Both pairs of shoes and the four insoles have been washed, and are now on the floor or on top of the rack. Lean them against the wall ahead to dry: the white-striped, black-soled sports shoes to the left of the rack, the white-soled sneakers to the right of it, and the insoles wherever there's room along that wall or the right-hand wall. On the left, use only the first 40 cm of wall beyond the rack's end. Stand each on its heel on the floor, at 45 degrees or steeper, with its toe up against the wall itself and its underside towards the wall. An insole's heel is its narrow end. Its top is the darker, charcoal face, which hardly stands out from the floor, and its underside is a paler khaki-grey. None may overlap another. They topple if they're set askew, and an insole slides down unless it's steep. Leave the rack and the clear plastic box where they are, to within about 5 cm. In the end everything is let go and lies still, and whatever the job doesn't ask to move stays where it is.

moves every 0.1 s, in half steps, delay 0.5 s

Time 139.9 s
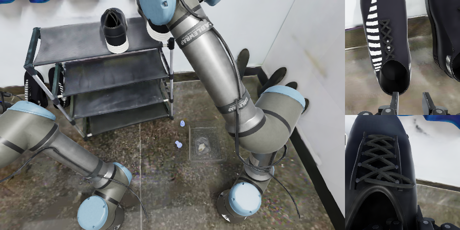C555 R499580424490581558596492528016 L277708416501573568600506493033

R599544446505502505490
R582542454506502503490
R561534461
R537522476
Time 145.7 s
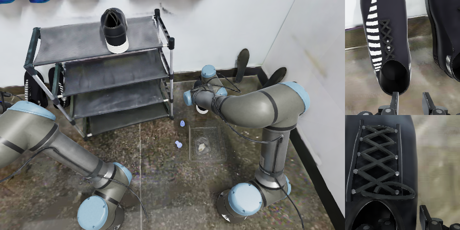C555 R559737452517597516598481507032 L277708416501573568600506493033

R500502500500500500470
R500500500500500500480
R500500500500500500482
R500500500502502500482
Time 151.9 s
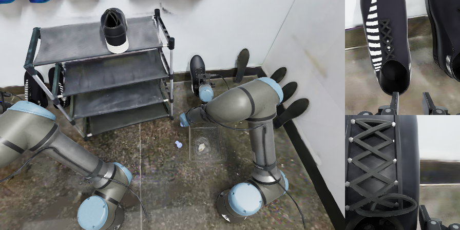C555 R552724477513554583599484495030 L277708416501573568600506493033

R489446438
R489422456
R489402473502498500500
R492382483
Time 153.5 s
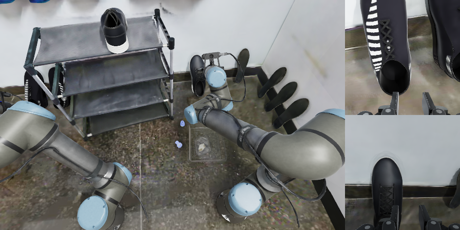C555 R550662447509554584599484500034 L277708416501573568600506493033

R538408422
R537420428
R534428434
R521458460
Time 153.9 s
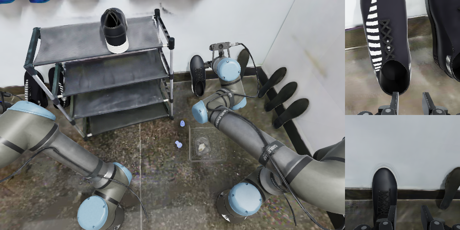C555 R554643436507554584599485501036 L277708416501573568600506493033

R508482483
hold
hold
R498496502500498500500
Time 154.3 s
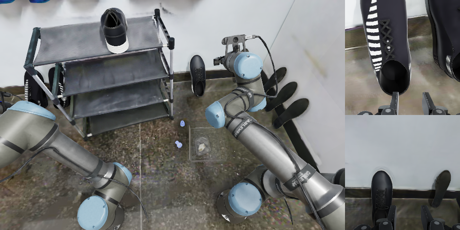C555 R561628422505554584599486503036 L277708416501573568600506493033

R485486508
R466470518498496502500
R445456526496496502500
R426444531494494503500
R407436535494494503500
R392426539494492503500
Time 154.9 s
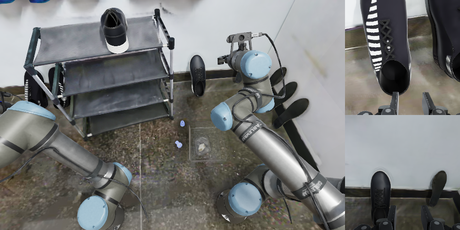C555 R561624421504553584599486504036 L277708416501573568600506493033

R379422538494492503500
R369418535492492503500
R357420529492492503500
R350422524492490501500
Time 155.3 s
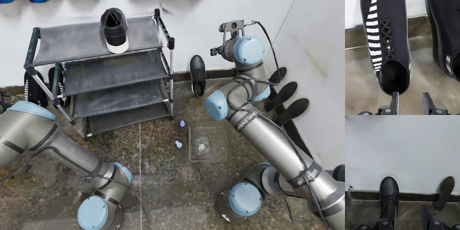C555 R549615426501556583599488507036 L277708416501573568600506493033

R347428516492490501500
R346432506492490501500
R345440497490490501500
R348446488492490501500
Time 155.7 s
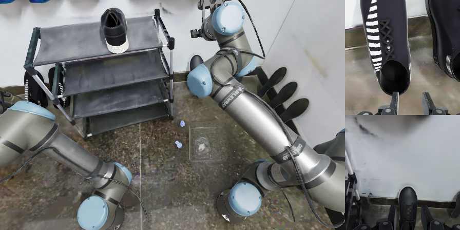C555 R525600432495560580599490513036 L277708416501573568600506493033

R354456478492490501500
R362466471492492501500
R373472467492492499500
R385482464492492499500
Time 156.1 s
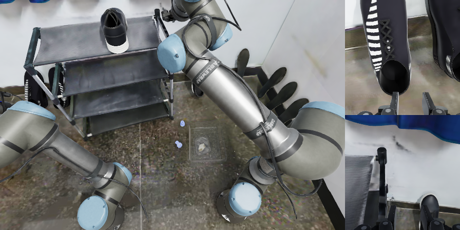C555 R497587434490564576598492520036 L277708416501573568600506493033

R398486461494492499500
R412492461496494500500
R426498463496496500500
R443502469
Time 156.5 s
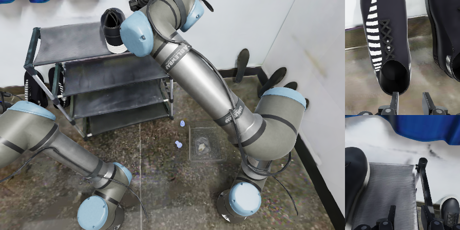C555 R471579429485568572596494526036 L277708416501573568600506493033

R458502477496498500500
R475502487
R489502495
R496502498
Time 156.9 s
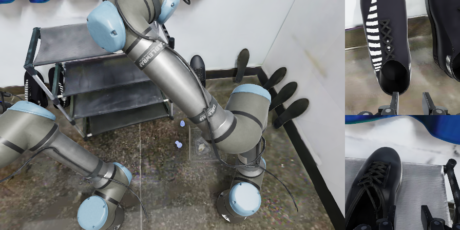C555 R454578422482570569595494531036 L277708416501573568600506493033

hold
hold
hold
R500532518493500495500
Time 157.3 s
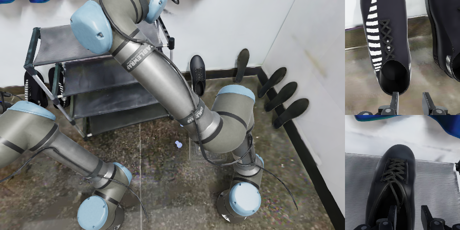C555 R449578419482572567595494532036 L277708416501573568600506493033

R502592551479502489500
R506614565473502489500
R505574543483502494500
R503522512
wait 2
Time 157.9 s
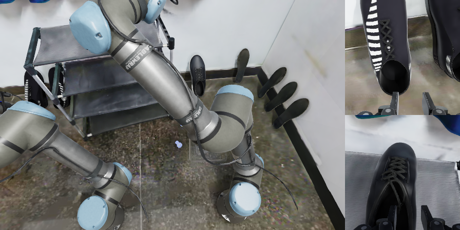C555 R449584422484575564595493532036 L277708416501573568600506493033

R502494500
R502494500
hold
hold
